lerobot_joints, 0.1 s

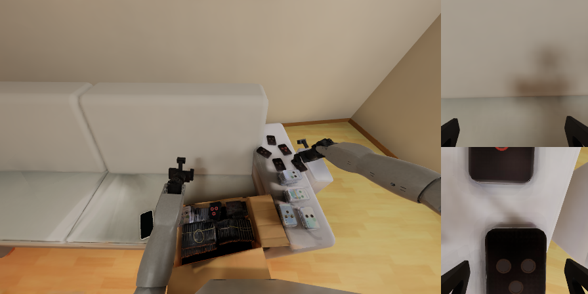R joints -58 -59 84 74 -78 -46 1, 662 -432 270, 31 9 -94, 28 -96 0, 80. L joints -5 8 0 -98 1 39 -1, 604 280 251, 80 7 -59, -1 -99 -13, 89. Torso joints -244. Base. Camera 158 59 971, 66 0 -75, 0 -100 0
{"right_j1.pos": -58.4, "right_j2.pos": -59.2, "right_j3.pos": 83.8, "right_j4.pos": 73.6, "right_j5.pos": -78.5, "right_j6.pos": -46.3, "right_j7.pos": 1.0, "right_grip.pos": 89, "left_j1.pos": -5.2, "left_j2.pos": 8.0, "left_j3.pos": -0.4, "left_j4.pos": -97.7, "left_j5.pos": 0.8, "left_j6.pos": 39.1, "left_j7.pos": -1.0, "left_grip.pos": 99, "t1.pos": -244.4, "forward.pos": 0.0, "left.pos": 0.0, "turn_left.pos": 0.0}

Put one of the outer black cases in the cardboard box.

{"right_j1.pos": -58.6, "right_j2.pos": -58.5, "right_j3.pos": 83.7, "right_j4.pos": 72.8, "right_j5.pos": -78.5, "right_j6.pos": -46.2, "right_j7.pos": 1.1, "right_grip.pos": 90, "left_j1.pos": -5.2, "left_j2.pos": 8.0, "left_j3.pos": -0.4, "left_j4.pos": -97.7, "left_j5.pos": 0.8, "left_j6.pos": 39.1, "left_j7.pos": -1.0, "left_grip.pos": 99, "t1.pos": -244.4, "forward.pos": -0.2, "left.pos": 0.1, "turn_left.pos": 0.0}
